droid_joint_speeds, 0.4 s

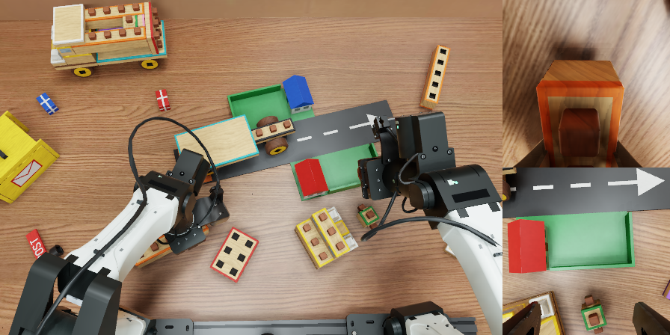R joints 10 71 59 -53 -1 0, 282 -199 174, 43 9 -90, 18 -98 -1, 62. L joints -21 88 45 -51 0 41, 198 170 34, -6 3 -100, -89 -46 4, 31. Camera 31 40 899, 34 -1 -94, -2 -100 0

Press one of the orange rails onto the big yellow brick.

[-0.23, 0.03, 0.02, 0.02, 0.02, 0.00, 0.35, -0.70, 0.36, 0.77, -0.37, 0.01, -0.74, 1.00]
